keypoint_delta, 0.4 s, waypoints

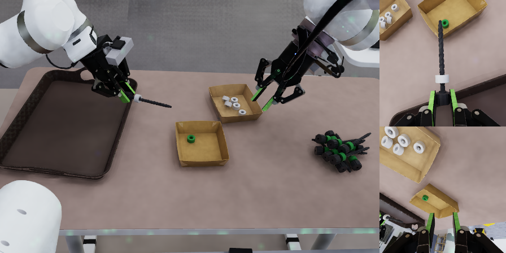R 227 576 739, -50 84 -21, 69 24 -68, 34. L -123 617 787, 55 84 -3, -36 20 -91, 26. Camera 709, 5 67 74, 100 -8 0

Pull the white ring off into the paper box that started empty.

R432495510497496498492499509 L523509480543472548508487505
